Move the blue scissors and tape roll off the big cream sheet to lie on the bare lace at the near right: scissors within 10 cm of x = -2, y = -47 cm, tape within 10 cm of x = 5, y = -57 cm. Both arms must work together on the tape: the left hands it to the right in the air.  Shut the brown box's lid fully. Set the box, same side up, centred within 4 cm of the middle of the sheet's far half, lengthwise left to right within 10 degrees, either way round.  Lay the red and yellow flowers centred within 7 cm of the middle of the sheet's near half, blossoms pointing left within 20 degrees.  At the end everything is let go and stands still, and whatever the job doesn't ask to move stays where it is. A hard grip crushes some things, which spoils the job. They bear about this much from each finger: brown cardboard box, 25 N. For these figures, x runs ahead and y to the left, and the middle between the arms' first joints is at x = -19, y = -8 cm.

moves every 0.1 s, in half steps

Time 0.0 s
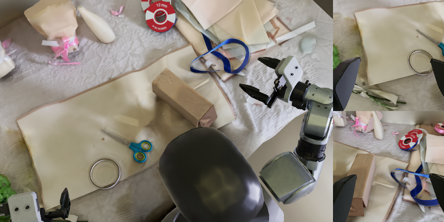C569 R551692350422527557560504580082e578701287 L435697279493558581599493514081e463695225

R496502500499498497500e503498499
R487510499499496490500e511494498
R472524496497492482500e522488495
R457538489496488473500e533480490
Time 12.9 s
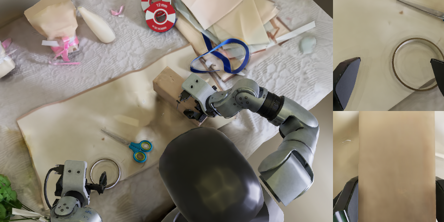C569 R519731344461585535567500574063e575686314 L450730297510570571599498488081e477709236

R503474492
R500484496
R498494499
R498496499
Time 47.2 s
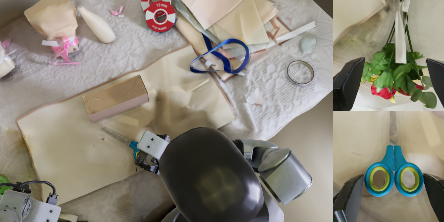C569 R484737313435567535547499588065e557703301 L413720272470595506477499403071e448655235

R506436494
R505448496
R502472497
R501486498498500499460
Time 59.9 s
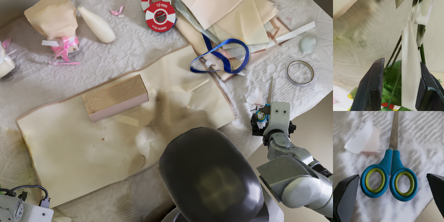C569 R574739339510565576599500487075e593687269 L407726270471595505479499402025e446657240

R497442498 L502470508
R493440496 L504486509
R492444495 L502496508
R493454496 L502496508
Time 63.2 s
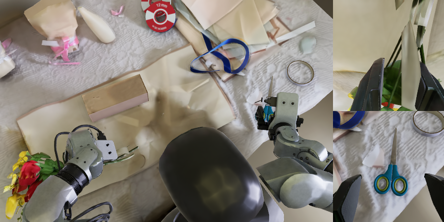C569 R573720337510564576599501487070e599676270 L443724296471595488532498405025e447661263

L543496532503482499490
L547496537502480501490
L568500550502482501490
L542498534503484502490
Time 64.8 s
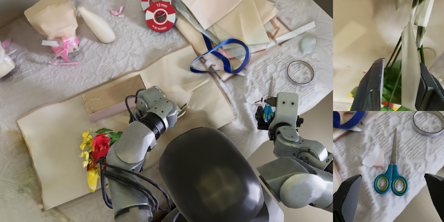C569 R573720337510564576599501487070e599676270 L481732320477595481554496416025e482672293

L485522509503498507490
L490518505
L491508506504504505490
L491500506502504504537
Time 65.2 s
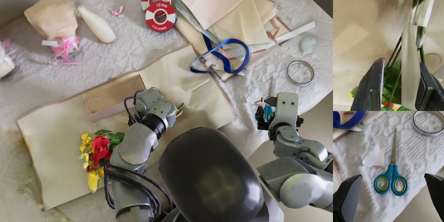C569 R573720337510564576599501487070e599676270 L480735321477595481556497417028e483675292

L495498504501504503537
L496498502501504503531
L496498502501504506511
L496498502
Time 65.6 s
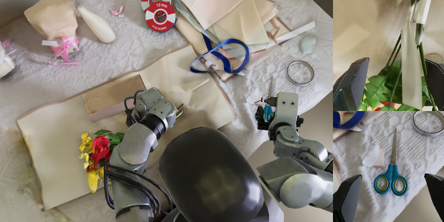C569 R573720337510564576599501487070e599676270 L480735321476595481555497417061e483675292

L495498504
L498498503
hold
L497478501
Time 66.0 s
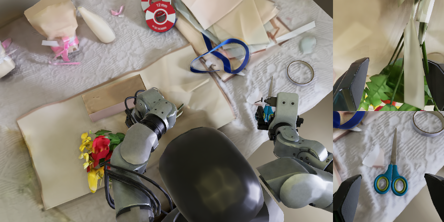C569 R573720337510564576599501487070e599676270 L479735322474595482555499416061e483674292

L494458498
L488424490500498496500
L486404481501498491500
L473396471508496479515
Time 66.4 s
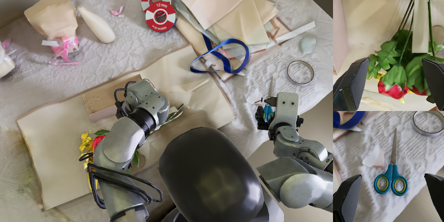C569 R573720337510564576599501487070e599676270 L474720321475596485556502417064e475664291

L470402465512498470515
L474424467513498468514e421432442
L489442476512502474507e449446451
L504474486506504483500
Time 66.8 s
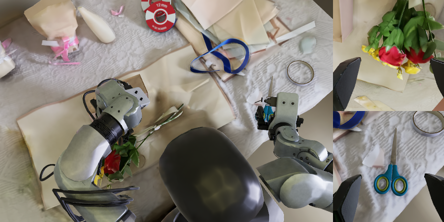C569 R573720337510564576599501487070e599676270 L467707316489599492559500419081e462652283

L504492493501502491500
L510498499
L506498502
L506498502
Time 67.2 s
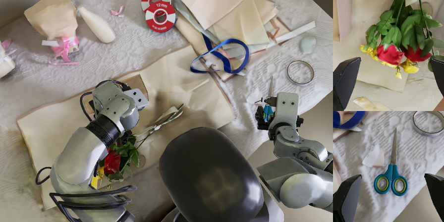C569 R573720337510564576599501487070e599676270 L467706316490599492558499419081e461651282

L506498502
L503498502
L503498502
hold
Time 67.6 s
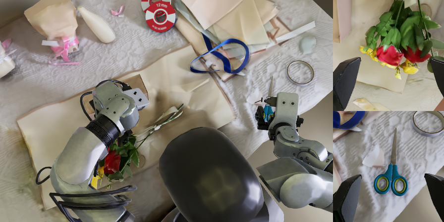C569 R573720337510564576599501487070e599676270 L468706316491599492558499419081e461651282

hold
hold
hold
hold
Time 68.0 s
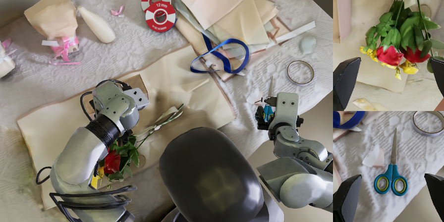C569 R573720337510564576599501487070e599676270 L468706316492599493558499419081e461651282

hold
hold
hold
hold
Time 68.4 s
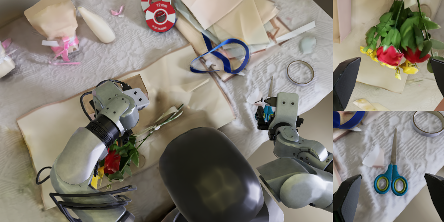C569 R573720337510564576599501487070e599676270 L468706316492599493558499419081e461651282

hold
hold
hold
hold
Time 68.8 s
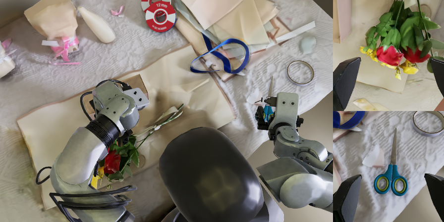C569 R573720337510564576599501487070e599676270 L468706316492599493558499419081e461651282

done
